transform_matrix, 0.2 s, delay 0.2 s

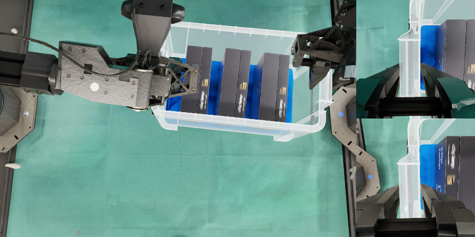R 19 -260 226, -42 3 -91, 10 99 -2, 24. L 44 46 223, 42 -2 -91, -8 -100 -1, 24. Camera -157 -7 795, 19 2 -98, 2 -100 -2
right matrix: -0.901 0.105 -0.422 0.019 0.102 0.994 0.030 -0.260 0.422 -0.016 -0.906 0.226; gripper: 0.024
left matrix: 0.903 -0.077 0.422 0.044 -0.074 -0.997 -0.024 0.046 0.423 -0.009 -0.906 0.223; gripper: 0.024

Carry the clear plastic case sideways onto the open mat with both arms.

right matrix: -0.900 0.101 -0.424 0.012 0.096 0.995 0.033 -0.260 0.425 -0.011 -0.905 0.226; gripper: 0.000
left matrix: 0.900 -0.084 0.427 0.038 -0.082 -0.996 -0.021 0.047 0.427 -0.016 -0.904 0.224; gripper: 0.000
